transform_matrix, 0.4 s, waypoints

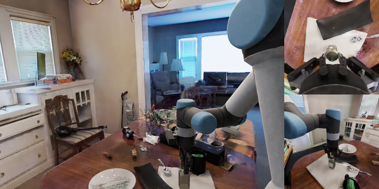R 462 -167 121, 0 1 -100, 64 -77 0, 41. Camera 134 533 595, 61 -77 -18, -79 -61 -3
matrix: 0.768 0.640 0.003 0.462 0.640 -0.768 0.006 -0.167 0.006 -0.003 -1.000 0.121; gripper: 0.041

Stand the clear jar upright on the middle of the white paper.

matrix: 0.774 0.633 0.001 0.461 0.633 -0.774 0.006 -0.166 0.005 -0.004 -1.000 0.109; gripper: 0.007
